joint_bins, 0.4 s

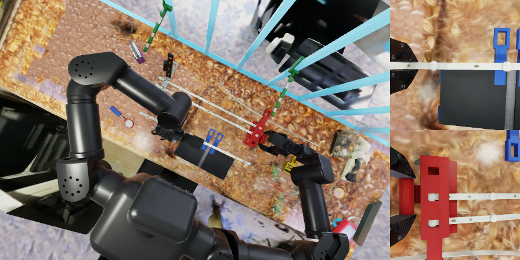R joints 88 -110 -67 -96 -25 10 58, 422 -308 15, -3 35 -94, 100 7 0, 56. L joints -100 34 -101 -128 134 77 46, 236 96 85, 1 1 -100, -99 -10 -1, 11. Camera 295 32 996, -1 -1 -100, 52 -86 0

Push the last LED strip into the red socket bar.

128 128 128 128 128 128 128 36 121 134 127 129 102 134 95 0
